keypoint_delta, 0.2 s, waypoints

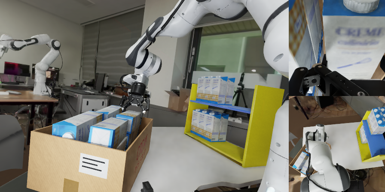R -40 162 735, -8 90 -42, 98 0 -20, 87. Camera 359, 1 7 100, 99 -12 0

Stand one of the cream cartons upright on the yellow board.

R493526494497500501506500500
